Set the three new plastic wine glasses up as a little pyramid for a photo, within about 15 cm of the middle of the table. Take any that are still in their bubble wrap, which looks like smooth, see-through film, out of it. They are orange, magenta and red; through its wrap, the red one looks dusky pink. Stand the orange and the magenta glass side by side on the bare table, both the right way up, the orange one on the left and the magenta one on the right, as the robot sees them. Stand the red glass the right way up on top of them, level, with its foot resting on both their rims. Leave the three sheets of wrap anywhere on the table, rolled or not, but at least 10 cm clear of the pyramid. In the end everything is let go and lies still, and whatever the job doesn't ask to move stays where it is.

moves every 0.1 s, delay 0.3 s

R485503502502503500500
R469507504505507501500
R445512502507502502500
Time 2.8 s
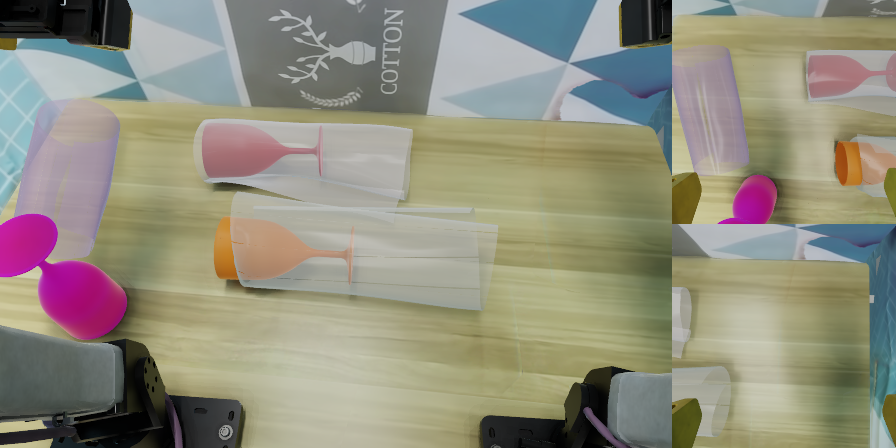C556 R571562337502588548600500496095 L433564345501589546600502494094

R434511500511499503500
R429510499513494505500
R428511501515492506500
R426511503516489508500
R424511504517486509500
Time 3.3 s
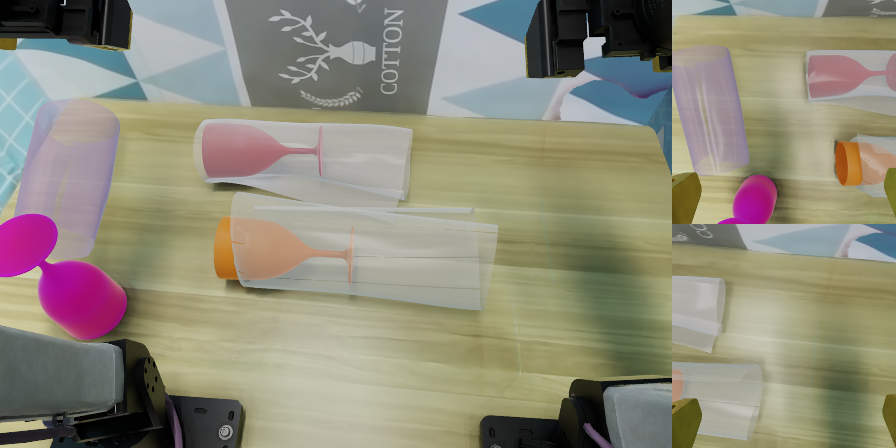C556 R547569336494586552600502507095 L433564345501589546600502494094

R421508504518483512493
R419505503518481514493
R416503501519477516491
R414501500519474517495
R411502497519471518492
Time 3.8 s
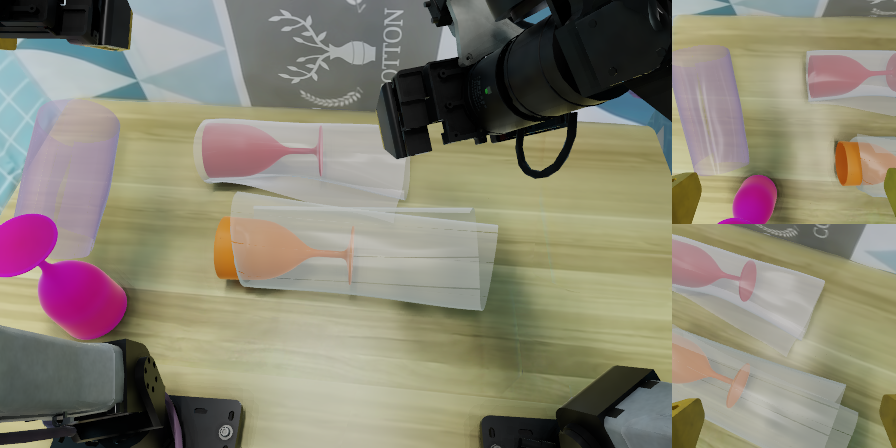C556 R514580332472577557593507536088 L433564345501589546600502494094

R409502495519467519494
R408502491519463520490
R409500488519461522493
R410499484518458523490
R412499479517455523493
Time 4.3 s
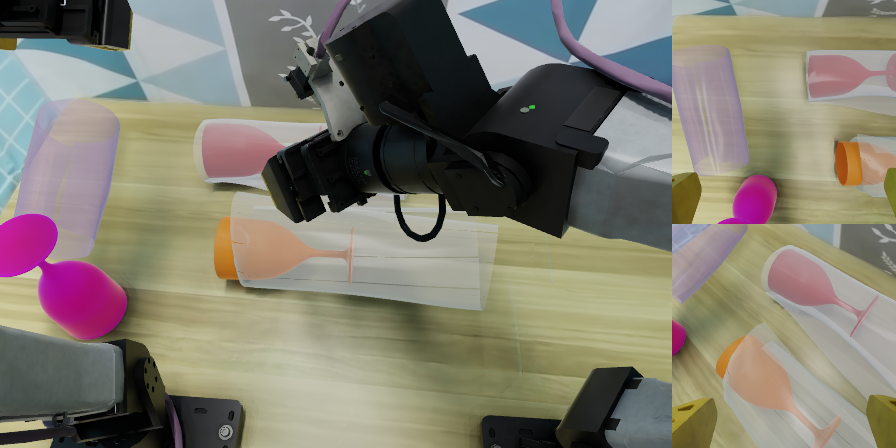C556 R483591328439562550571513570075 L433564345501589546600502494094

R415501477516454523489
R418504473515452523492
R420503475513453523493
R422499478511455524500
R433494483510464521500
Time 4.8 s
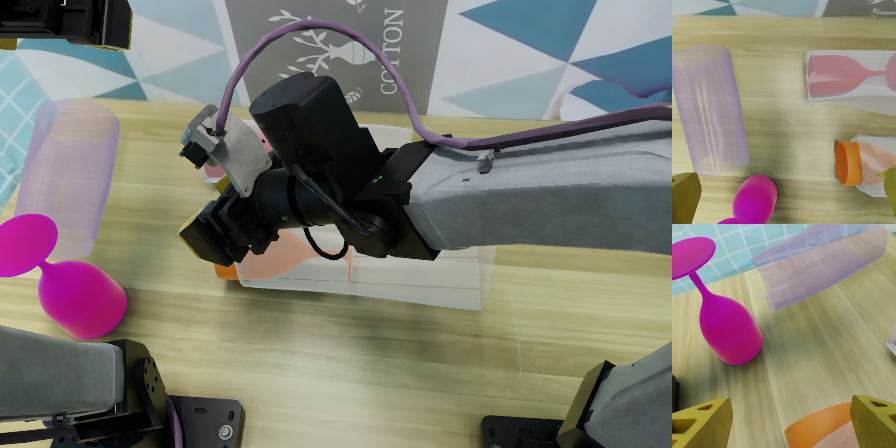C556 R450607322411544511520515597057 L433564345501589546600502494094

R444494487508472517500
R466490488506482512500
R481488491504488509500
R493490492503493506500
R495493495502495504500
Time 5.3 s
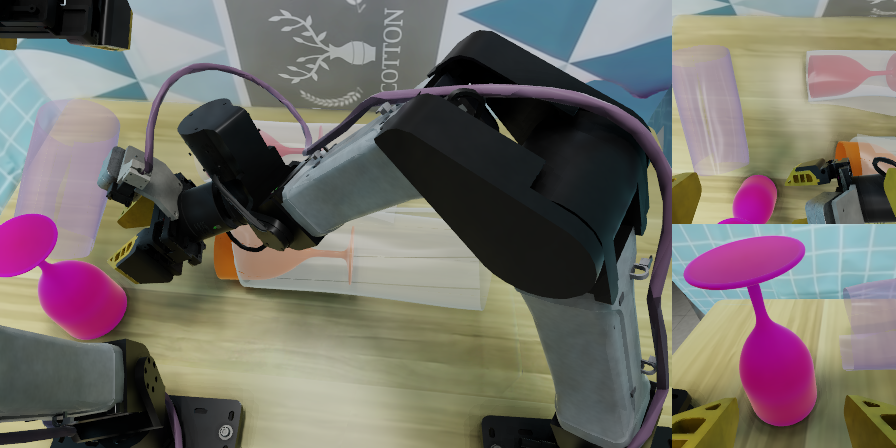C556 R429611320406528481483509598055 L433564345501589546600502494094

R495495496502497503500
R495496497502497503500
R496497498501498502500
R497499498
R498501498
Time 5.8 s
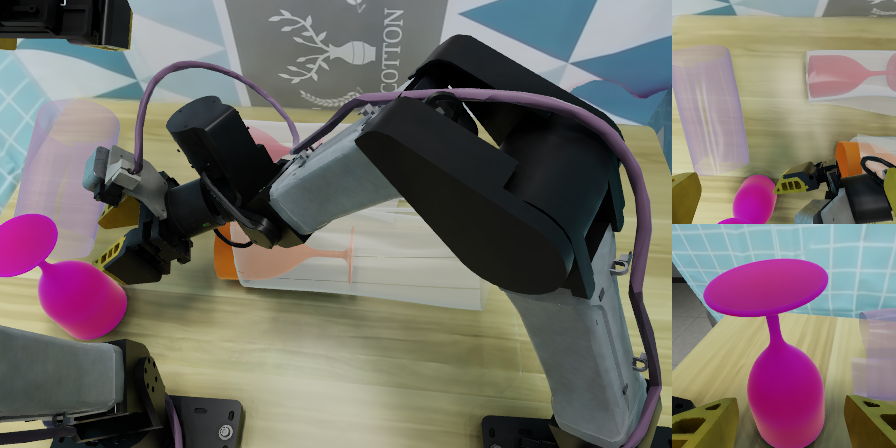C556 R428609319406525478479507597055 L433564345501589546600502494094

hold
hold
hold
hold
hold
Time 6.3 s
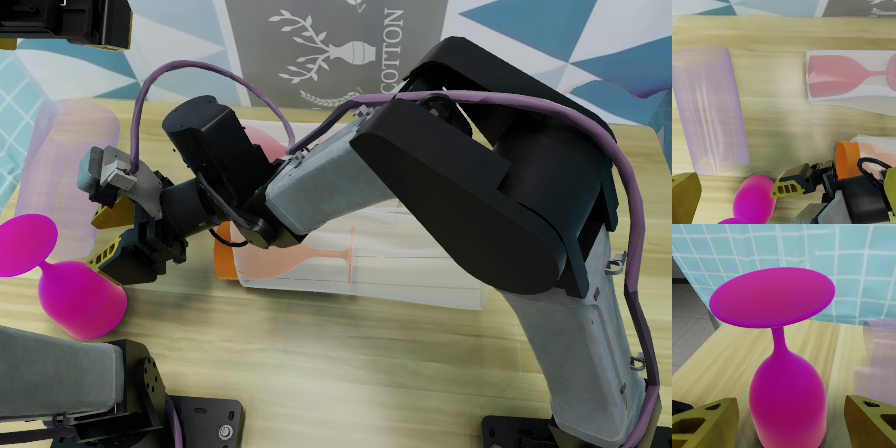C556 R427608318406524476477506597055 L433564345501589546600502494094

R489500496501498501500
R478500491502496502500
R471501487502495503500
R470503486502495503500
R475503490501496502500
R479502494501497502500
R485500497
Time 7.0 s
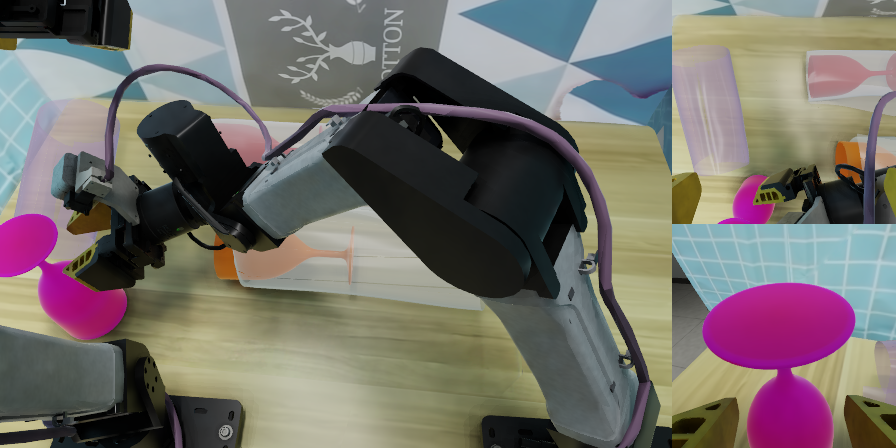C556 R418608315407521472472503596055 L433564345501589546600502494094

R489501497500499501500
R494502498500499500473
R498503500500500499473
R500503501500500499486
R501502501
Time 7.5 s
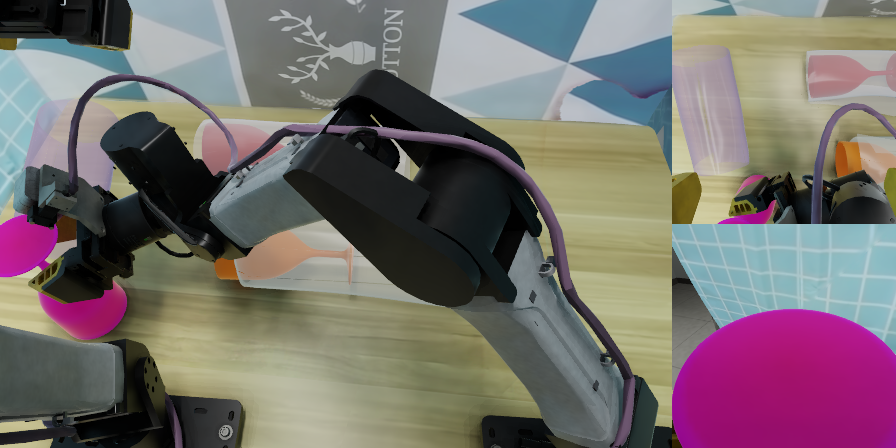C556 R412609313407519469468501595042 L433564345501589546600502494094

R501502500
R501502500
R501503501499501499471
R501502500499501499471
R501502500499500499490
R501502501499500499492
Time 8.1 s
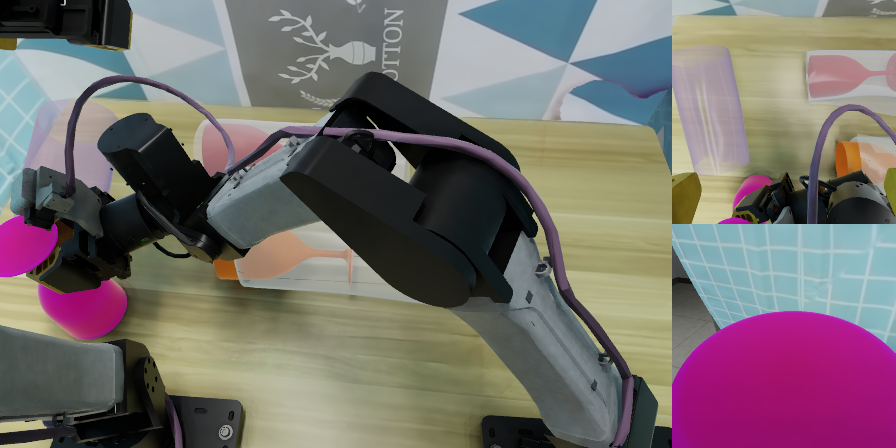C556 R411609313407519469468500595010 L433564345501589546600502494094

R500502500499500499492
R500502500499500499492
R500502500
R500502500
R501502500
R500502501
R500502500
R500502500
R501502500
R501502500
R501502500
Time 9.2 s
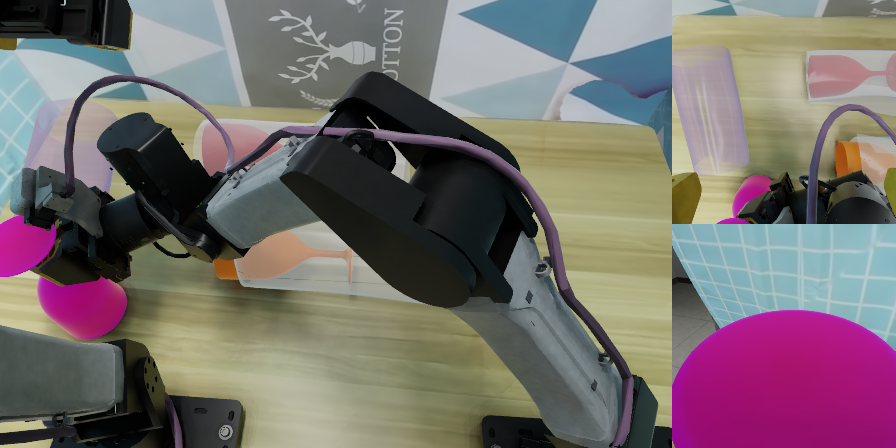C556 R411609313407519469468500595009 L433564345501589546600502494094

R501502500
R501502500
R501502500
R501502500
R500502500
R500502500
R500502500
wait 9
R504489500500503496492
R508476500500506493492
R521467497502510490492
R532458494505514487492
R543448494510517488492
R547438496514518489492
R552437502517518489492
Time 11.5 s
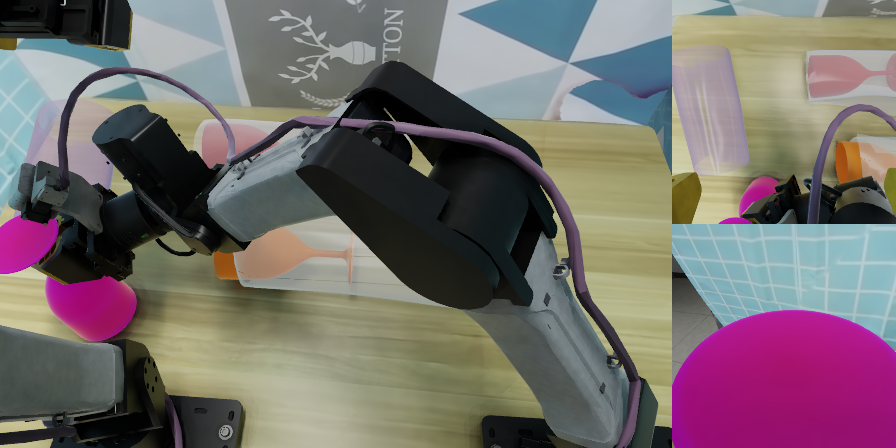C556 R418606311409533475477509597009 L433564345501589546600502494094

R557444507518518488492
R560459511518517485492
R563471513517516482492
R564479517516515480492
R564481519515514479492
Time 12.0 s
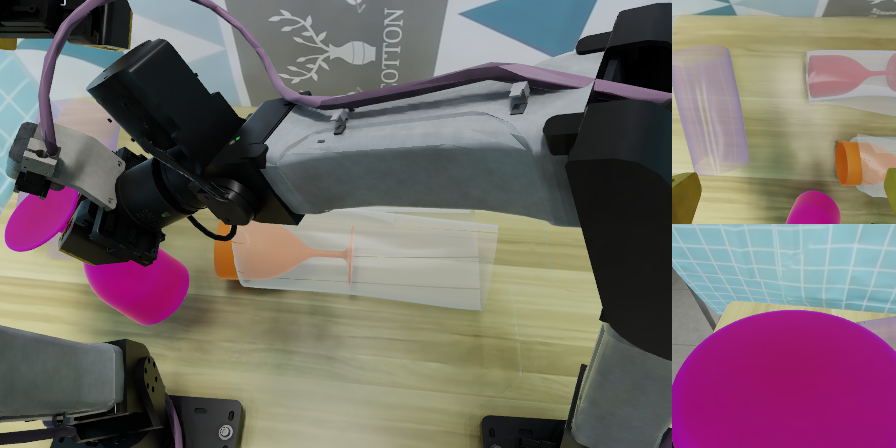C556 R435589310413549496495499600009 L433564345501589546600502494094

R564480523515512479492
R564475526515511480492
R565475527514509480492
R567479526513508479492
R567484527511506478492 L504510498498488492500
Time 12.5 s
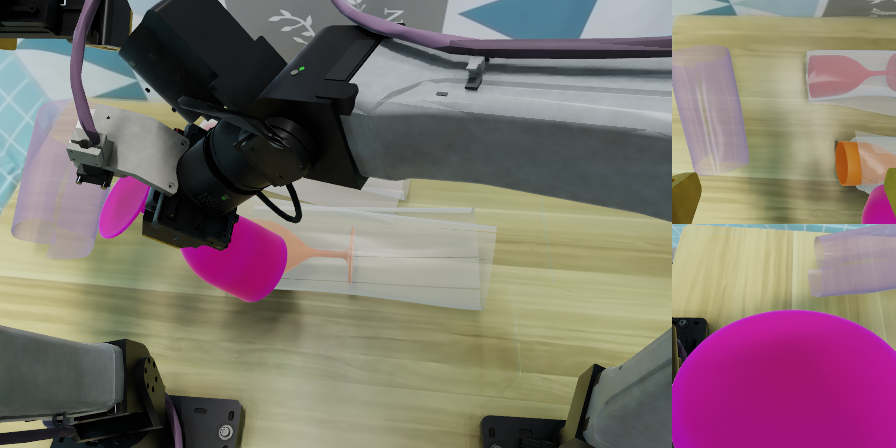C556 R459588316436576514509489599009 L433564345501589546600502494094

R568487526510504477492 L509520497495476483500
R568490528508501476492 L513532494492468476500
R567494530506500475492 L516536492491464473500
R567502532503498474492 L517537492490463471500
R567510534500496473492 L518535492490462471500
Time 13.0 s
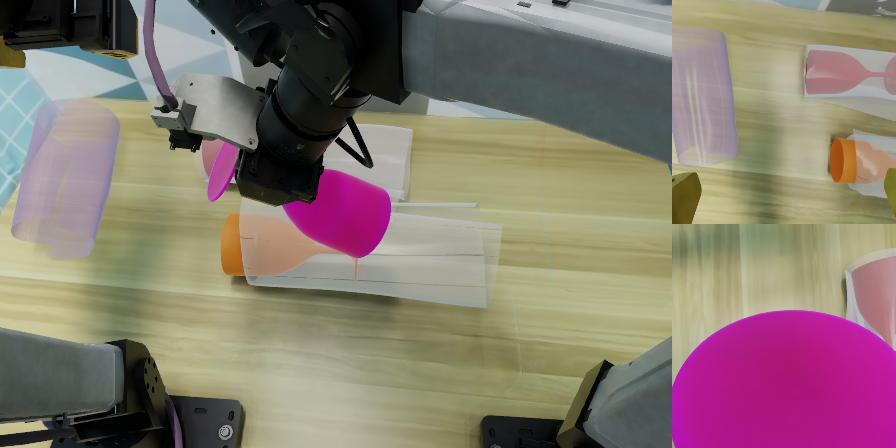C556 R483588327464591522513482597009 L434572343504592539598489515094

R568516534497495474492 L518535494491461470500
R568516536496493475492 L518536494490461470500
R566518536495492477492 L517536494490460470500
R565520537494491478492 L516535496490460470500
R563524538494490481492 L516536496490460471500
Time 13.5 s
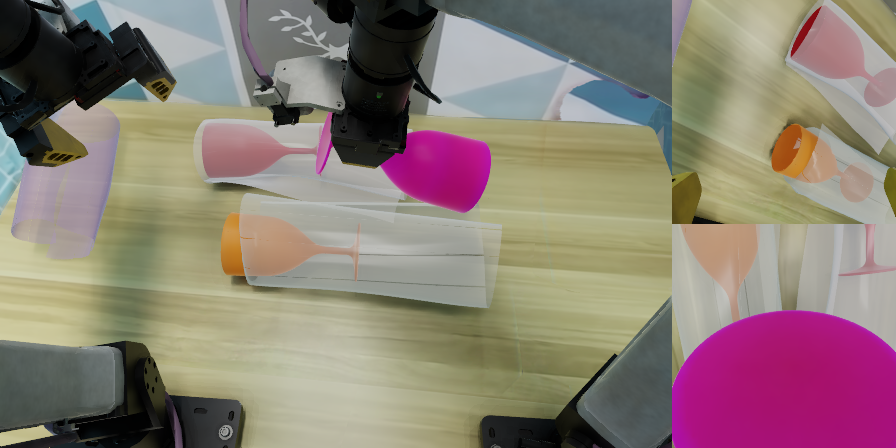C556 R506596340492599515511486598009 L441588339518594529577468555094

R561527539494490483492 L516536497490460471500
R558531540497491487492 L516537497491462472500
R554533542499491490492 L516538496491464473500
R548535539502492494492 L515535492491472478500
R545538536504494496492 L515532490491479483500
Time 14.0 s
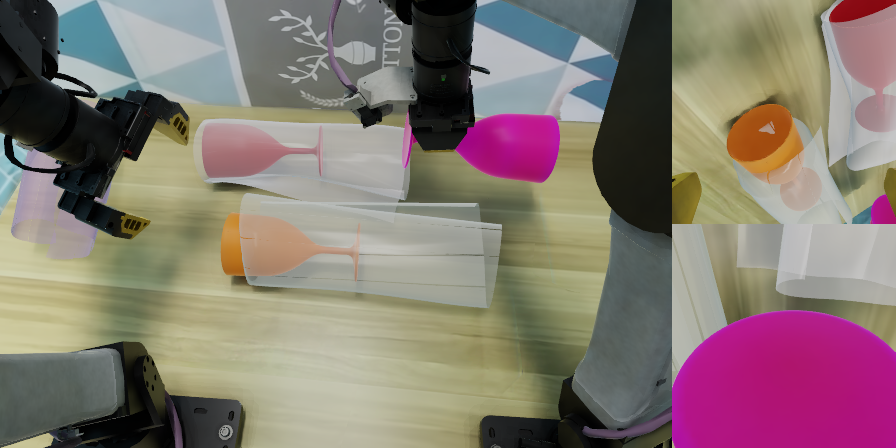C556 R532613356515599498507501600009 L447609334536589526525464590094

R535533526504495497492 L510517495495487489500
R527530516503496497492 L506506499498492493500
R516521508502495497492 L504497502501496496500
R509513504502495497492 L503497500500497497500
R505503504503495497492 L504498498499498497500
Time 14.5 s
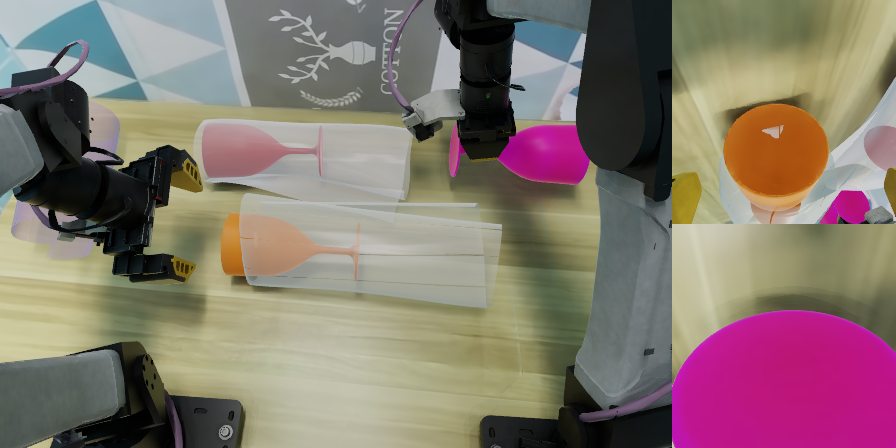C556 R547629364517598494508504600009 L450619330544586526500471596094

R503500504503496498492 L504499496498499497500
R502499503503496499492 L504499496498500497500
R502499503503496499492 L503500496
R502499503503496499492 L502500496
R502499503502496499492 L501500497
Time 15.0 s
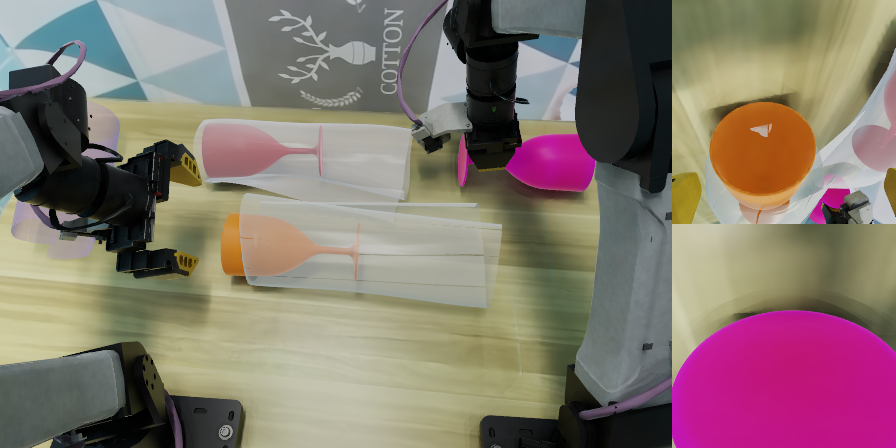C556 R549632364519598494507504600009 L451618332544585529498469595094

R502499503503496499492 L500501498
R502499503503496499492
R502499503502496499492
R502499503502496499492
R502499503502496499492
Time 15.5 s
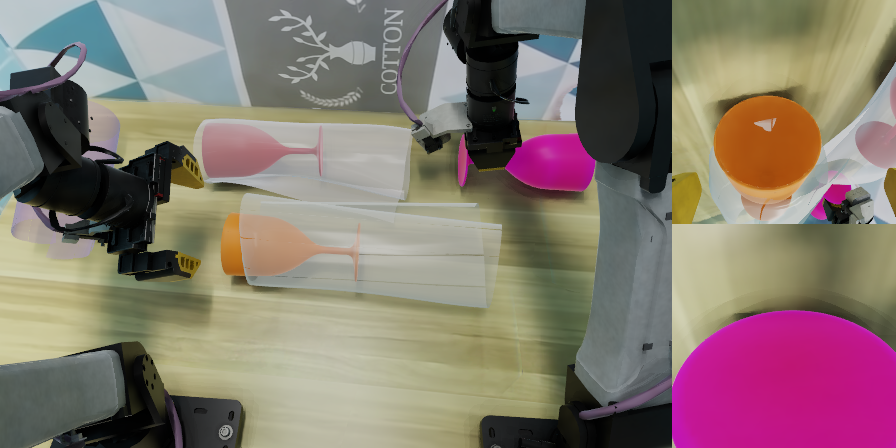C556 R549632364519598495507504600009 L451618331546585528498470595094

R502499503502497499492
R502499503502497499492
R501499502502497499492
R501498501502498500492
R501498501502498500537
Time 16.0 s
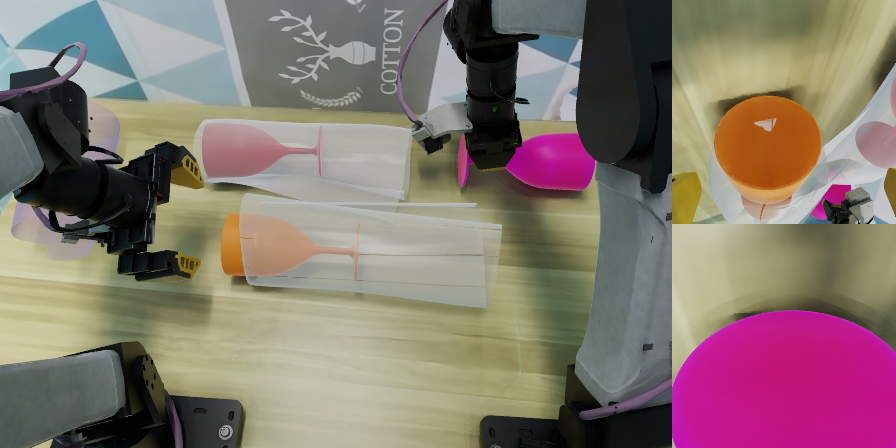C556 R549632364520598495506504600009 L451618331546585528497470595094

R501498501502498500537
R501497501502498499526
R501494501
R501493500
R501493500
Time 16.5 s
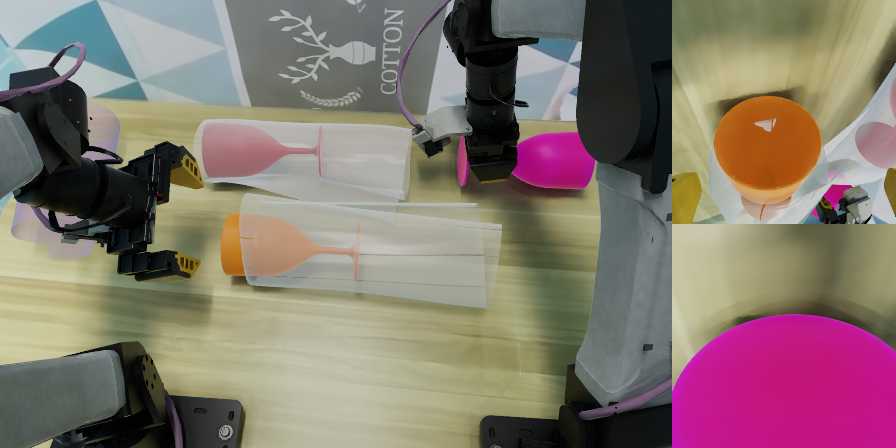C556 R549634365519598496504503600045 L451618331546585528497470595094

R499483501504499500500 L501510500494501499500
R497474502507499500500 L503521500488501497500
R494461497508499501500 L505527501484502496500
R490452493508500501500 L506525503485503497500
R481450485505501500500 L507518506489505498500
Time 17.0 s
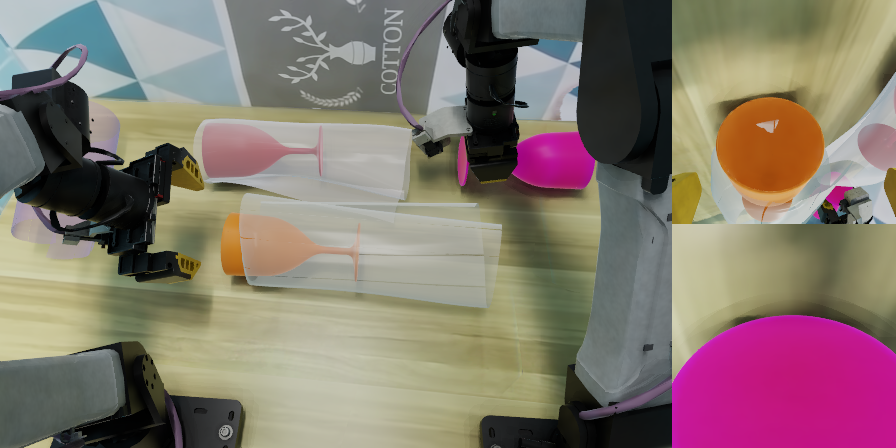C556 R549631365519598499503500600045 L452623330548586519497480598094

R475452478502503500500 L510513509492506499500
R463456472501504500506 L512506510495508500500
R456457467501506500506 L515503508498509500500
R447462460502506502518 L515499506500509500500
R442466456502507504515 L514497504501508501500
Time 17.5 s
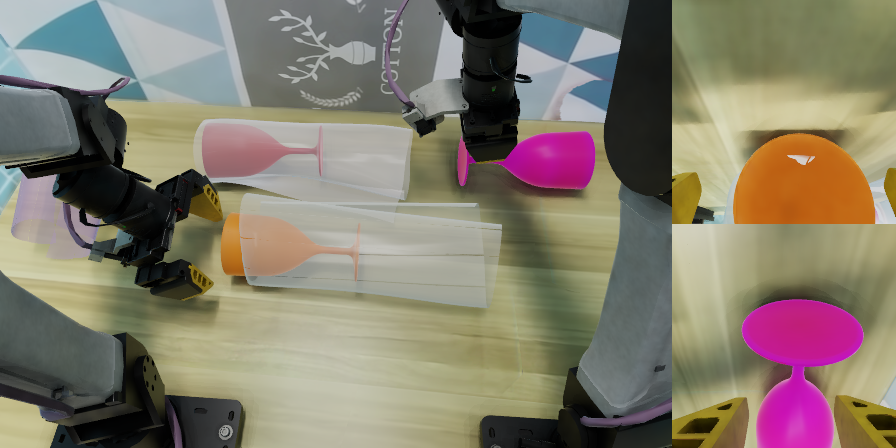C556 R541616361519598505501494600047 L455632329552585501502498600094

R438474451501508508522 L511496505501506501500
R436481448499509512515 L509496505501505501500
R437490448496509515523 L505496506501503501500
R440498447493509516515 L503497505
R456509455491508512508 L502497505500501501494
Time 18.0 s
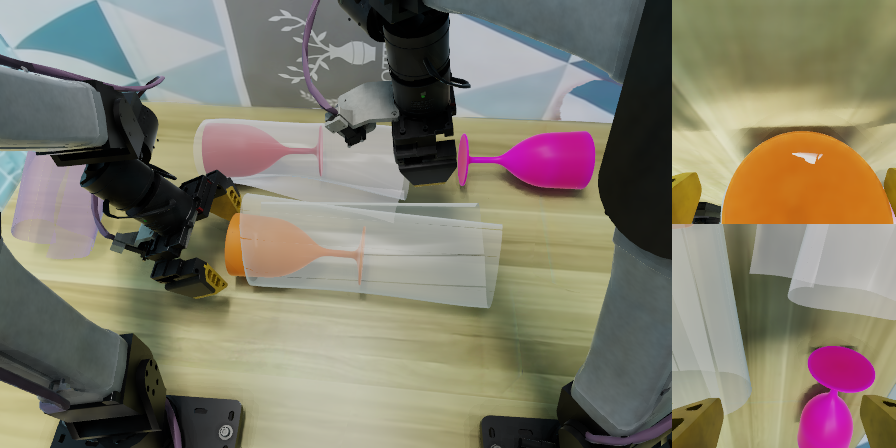C556 R516606345514599508501491600079 L459632329552585495511499599094

R469516464491506508500 L502497505500501501494
R482511481495505506500 L502497505501501501476
R489503492498505505500 L502497504501501500479
R491498499500504504500 L501498503500501500489
R493497499500503504500 L500498502
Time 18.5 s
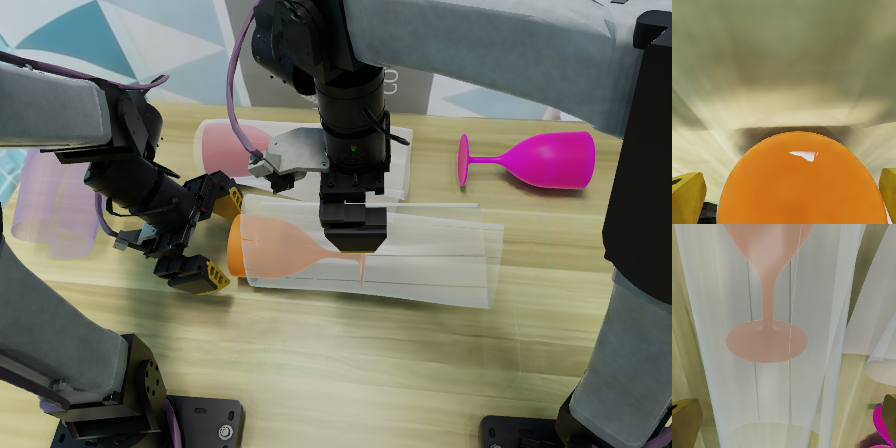C556 R500610328505600499505501600094 L460632329552585495512499599079

R494497499500502503500
R494497499500502503500 L500500498
R495497499 L500500497
R496497499 L500500498
R497497500
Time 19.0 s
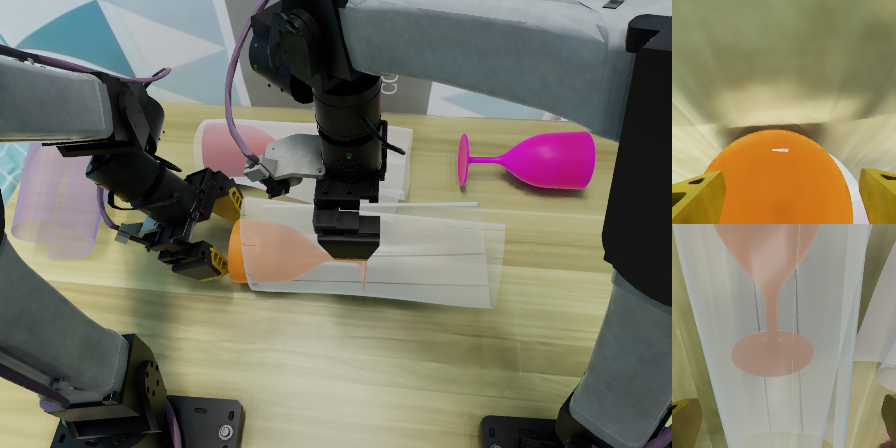C556 R499610328503600498508502600094 L460632330552585495513498599068

R498497501
R499497501
R499497501
R499497501
R499498501
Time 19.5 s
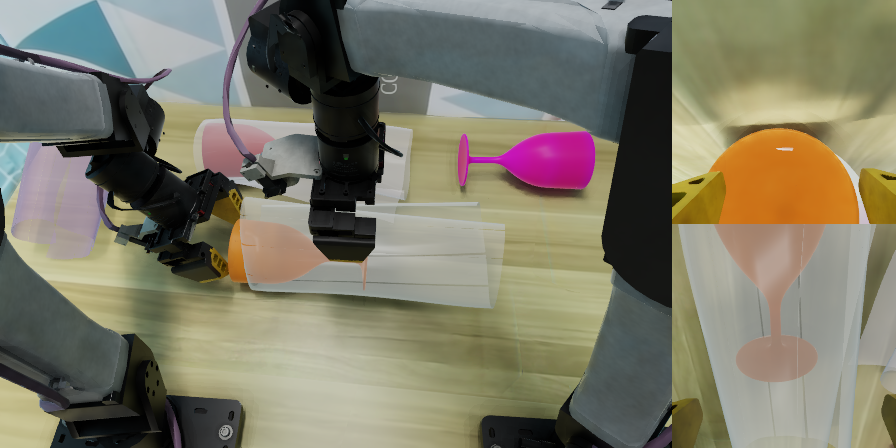C556 R498610327502600498509502600094 L460632330552585494513499599068

R499498501
hold
hold
hold
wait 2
L498500499500500500526
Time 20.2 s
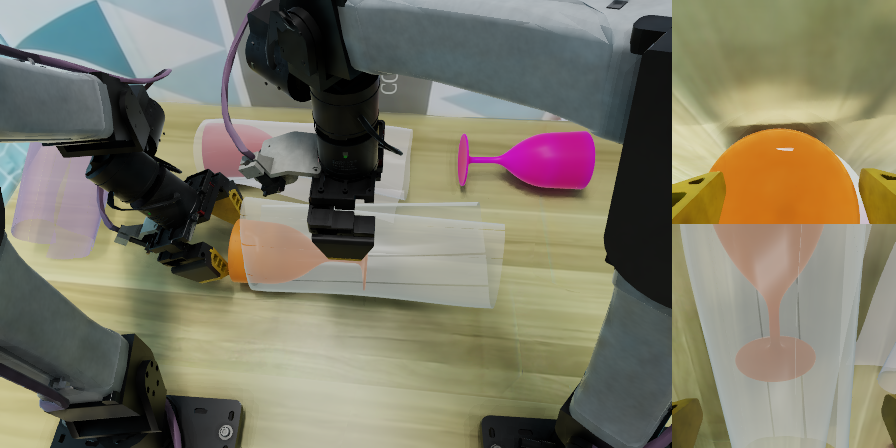C556 R498609328501600498508502600094 L460632330552585494513499599068

L496500498500500500526
L496500495500500501514
L497500493
L497500493
L497500494
L497500494
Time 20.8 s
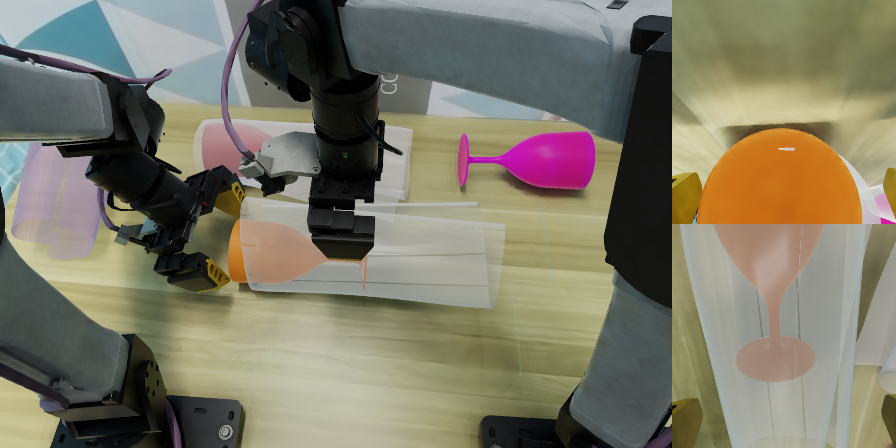C556 R498609328501600498508502600094 L460632329552585494514499599093

L497500494
L497500494
L497500494
L498500495
L499500497
hold
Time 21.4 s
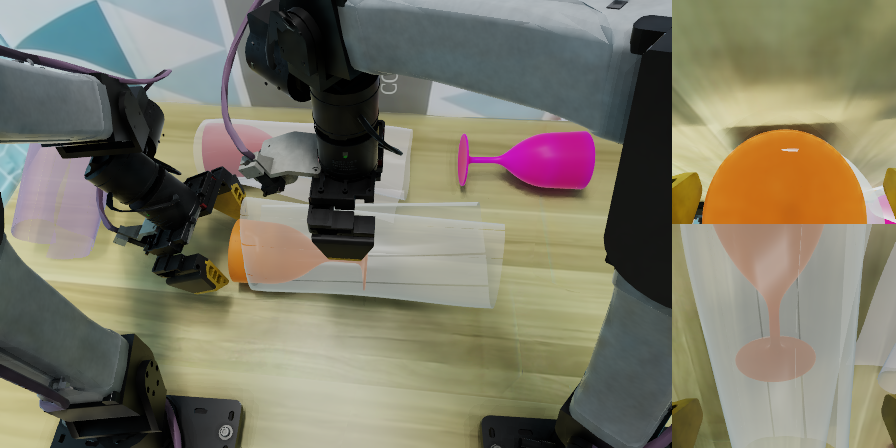C556 R498609328501600498508502600094 L460632329551586494514499599094

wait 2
L503500500
L506500499
L507500500
L508500500
L510500501
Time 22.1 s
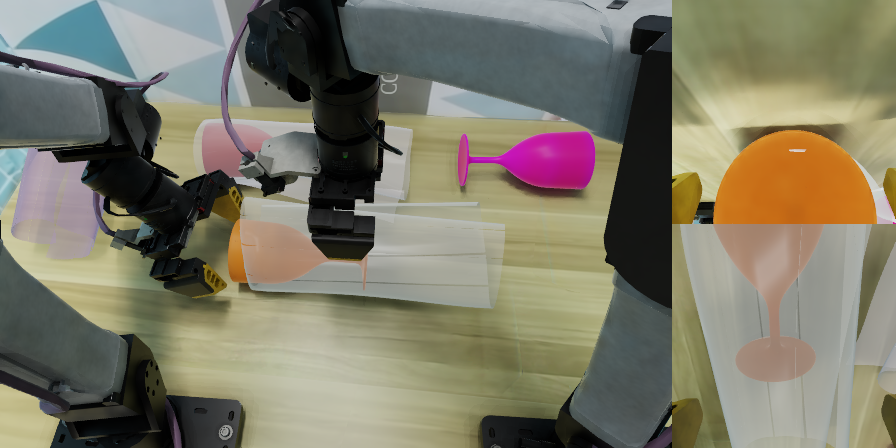C556 R498609328501600498508502600094 L459632328551586494514499599094

L509500502
L508500504
L506500505
L505500504
L504500504502499499494
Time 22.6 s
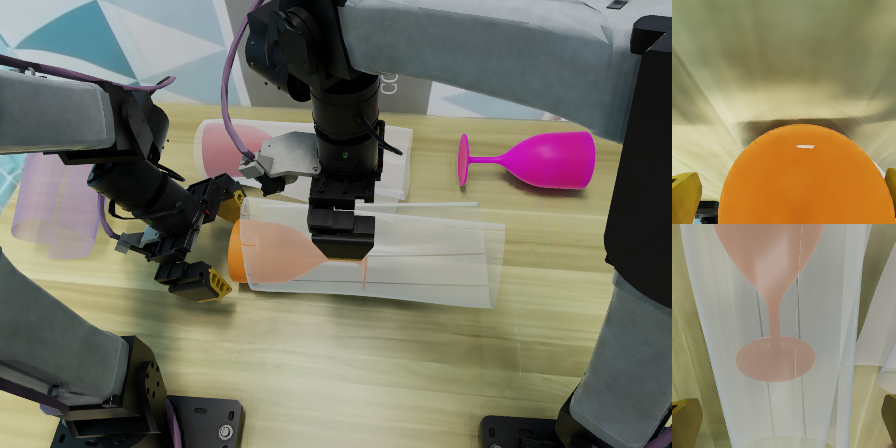C556 R498609328501600498508502600094 L461632326551586493514500599094

L504500503502500499494
L504500504
L504499504
L504499504
L503499503
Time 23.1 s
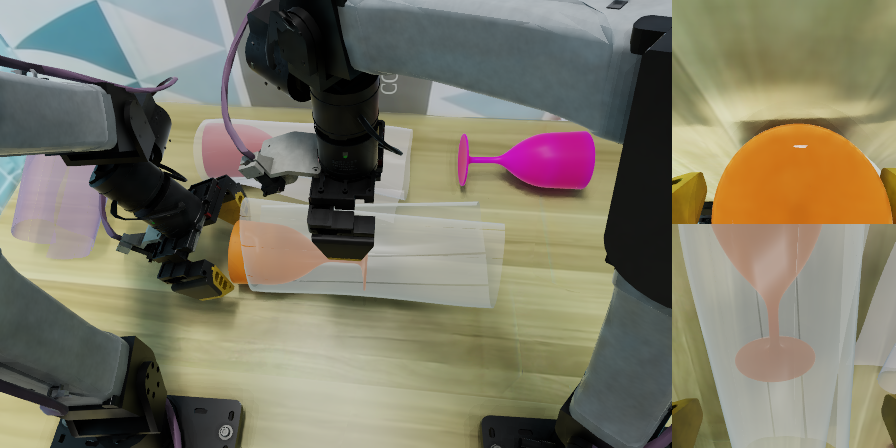C556 R498609328501600498508502600094 L462632327551586494513499599088

L502499502501500499480
L502499502500500499480
L501499501500500499486
L501499501500500499487
L501499501500500499487
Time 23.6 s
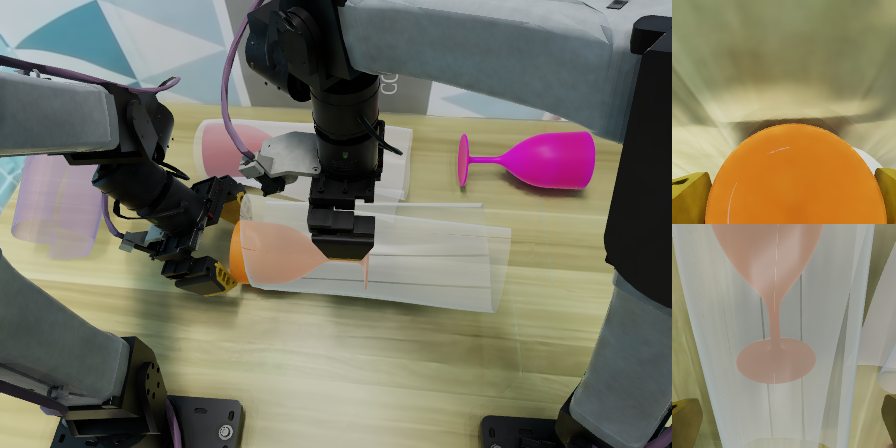C556 R498609328501600498508502600094 L462632327551586494514499599082

hold
hold
hold
hold
hold
hold
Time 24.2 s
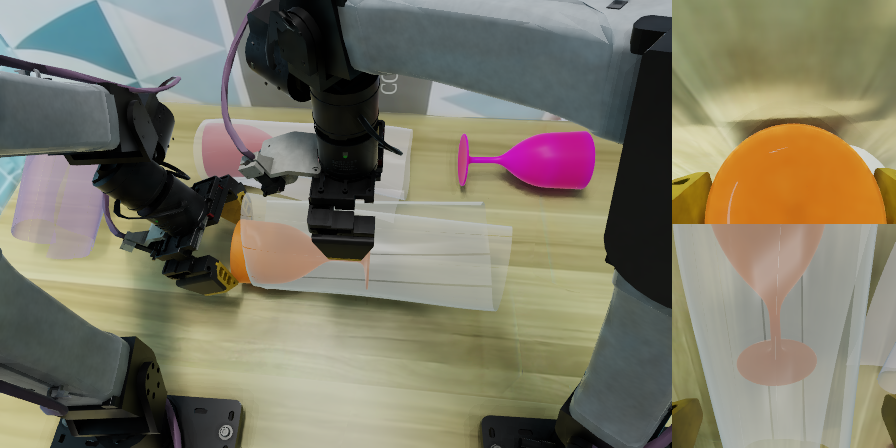C556 R498609328501600498508502600094 L463632327551586494513498599082

L494491497498500506490
L488482493496499511490
L481476494499502515490
L476475495501505516490
L463482497501505514490
L451490498500505512490
L437489497497502515490
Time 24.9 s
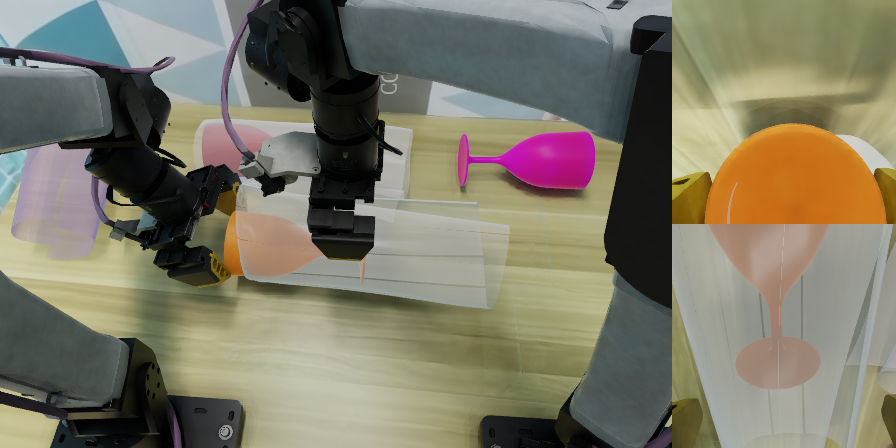C556 R498609328501600498508502600094 L459625328543590496515498599082

L431485494495500518490
L434473493494500526490
L438464491495500533490
L446457491496500540490
L447454491499499547490
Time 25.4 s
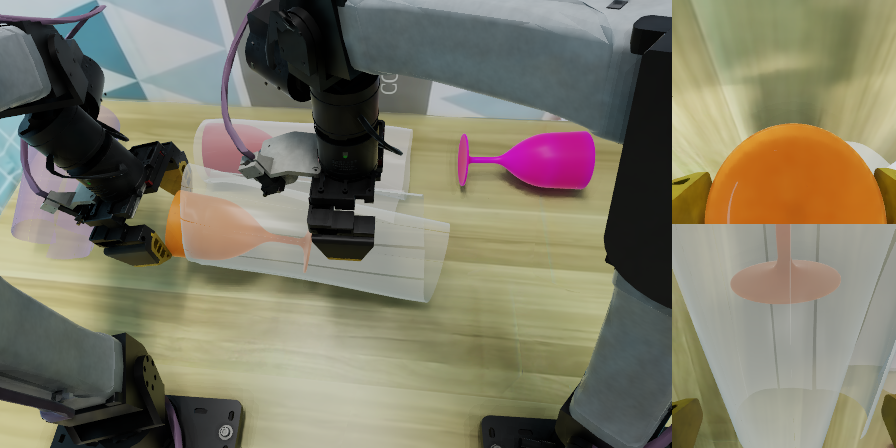C556 R498609328501600498508502600094 L440618332530595499511498599082

L452454492501499551490
L454455494502497553490
L463464497502498547490
L473469500503500540490
L481478499503499527490
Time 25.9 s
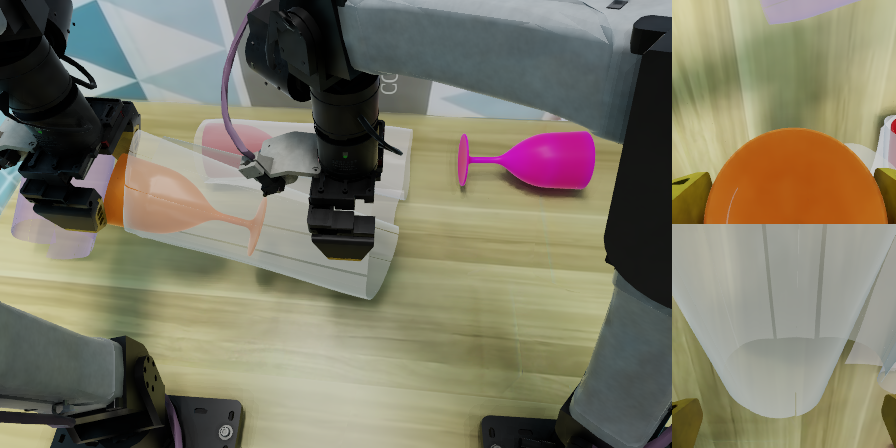C556 R498609328501600498508502600094 L429602333489599504514498599082

L483482499503498519490
L483486498503497513490
L485488499503498510490
L487489499503498508490
L488489499503498508490
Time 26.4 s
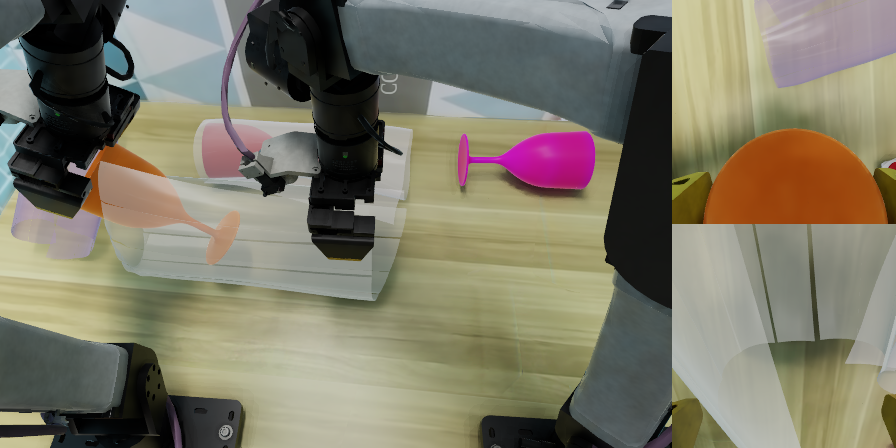C556 R498609328501600498508502600094 L425597333463593505517502599082

L490491500502499507490
L493494500501499505490
L496497500
L498499500
hold
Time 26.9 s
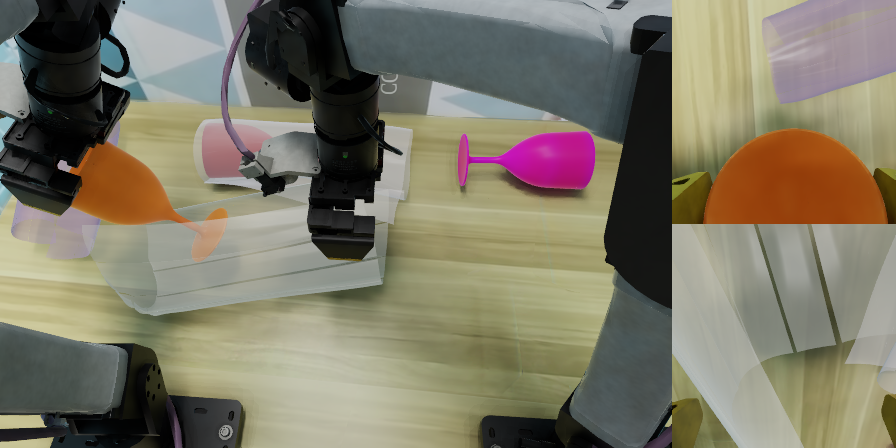C556 R498609328501600498508502600094 L422594333457590506515500599082

hold
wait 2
R499484502 L494497496
R498468505 L488494491
R489466516501495501493 L480488491
R484477523501491500493 L477483492
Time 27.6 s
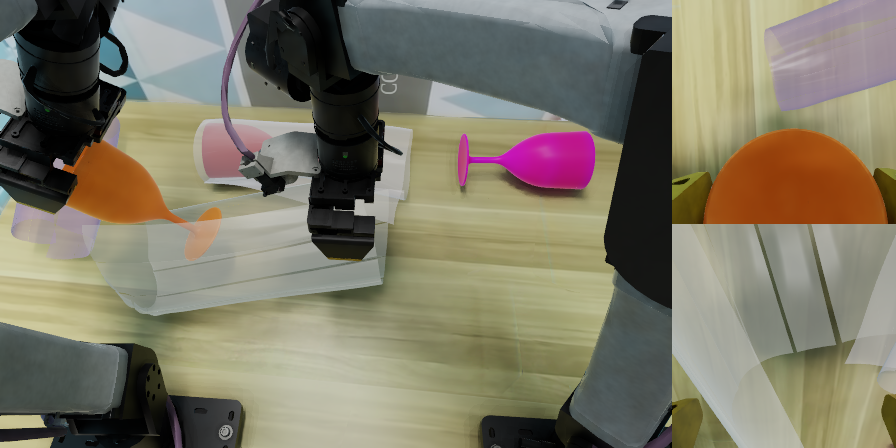C556 R498609328501600498508501600094 L422594333455589506515500599082

R478500531500485498485 L476479497499503499490
R473516538500481497488 L476478501499504499490
R474527537499481497479 L477479502498505498490
R476532533498483496485 L477481503497505497490
R486543521494489493475 L486492503496505497490
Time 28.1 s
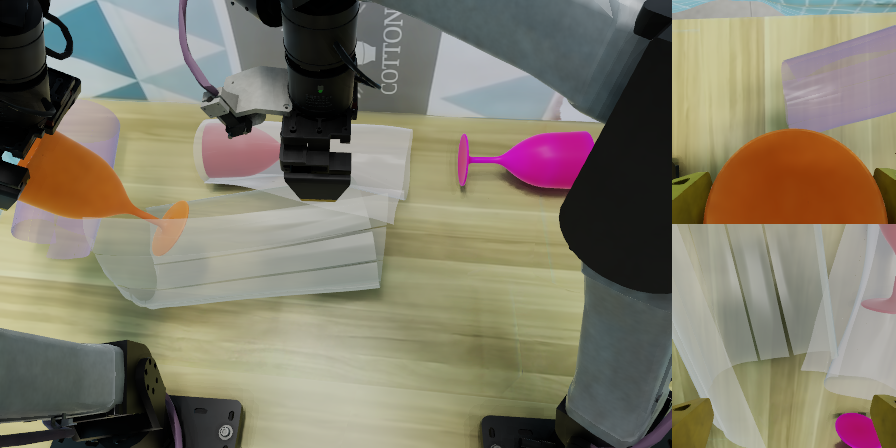C556 R488595339493600507497493600076 L411586330454588507511498599082

R492552513490494491482 L495500503497505496490
R500544505491497491491 L503506503497505496490
R503530502493498494500 L503507503498504496490
R504515501496499496500 L502506504499503497490
R504509501497500498500 L502506504499502497490
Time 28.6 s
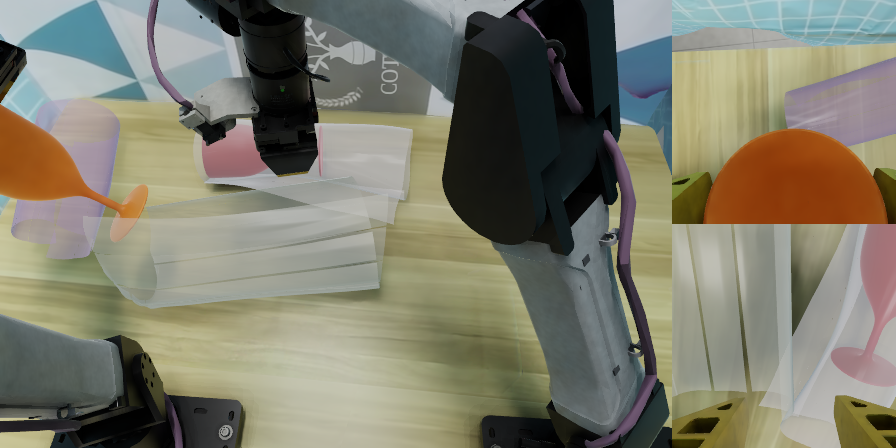C556 R480608347498600502482498598044 L405580330454588506513500599082

R504509501497500498500 L501505504
R504510501497500498500 L501504503
R504510501497500498500 L500502502
R503509501497501498500
R501508500
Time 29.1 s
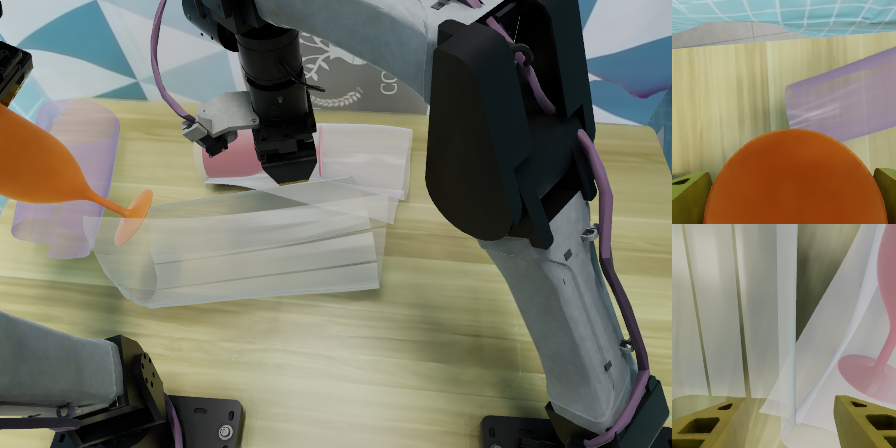C556 R480610347500600501481499598044 L406581331456590506515501599082

R500504499
hold
R499498499
R499498499
R499498499
